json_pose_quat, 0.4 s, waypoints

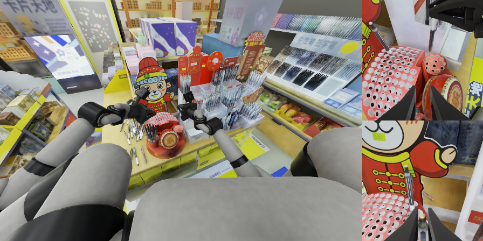R 580 57 273, 76 62 -20, 63 -78 0, 9. L 490 185 303, 57 -60 -56, -73 -68 0, 14. Base. Camera 64 63 676, 71 -3 -71, -2 -100 2
{"right": {"position": [0.580, 0.057, 0.273], "rotation": [0.211, -0.730, -0.259, -0.597], "gripper": 0.009}, "left": {"position": [0.490, 0.185, 0.303], "rotation": [0.186, 0.809, -0.352, 0.433], "gripper": 0.014}, "base": [0.000, 0.000, 0.000]}

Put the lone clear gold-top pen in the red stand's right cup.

{"right": {"position": [0.580, 0.057, 0.265], "rotation": [0.211, -0.730, -0.259, -0.596], "gripper": 0.000}, "left": {"rotation": [0.185, 0.809, -0.352, 0.433], "gripper": 0.015}}
